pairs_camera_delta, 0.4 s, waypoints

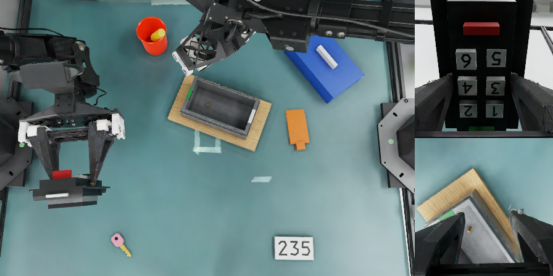R -1 -159 692, -22 7 97, 80 -56 23, 39. L -201 62 551, 9 97 -23, -100 9 -3, 48. Camera 769, -1 -21 -98

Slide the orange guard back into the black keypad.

R: position x=+133 y=+107 z=-3 rotation rx=-11.1 ry=+10.2 rz=+19.8 grip=+1 | L: position x=+0 y=+0 z=+0 rotation rx=-0.1 ry=+0.1 rz=+0.0 grip=-44
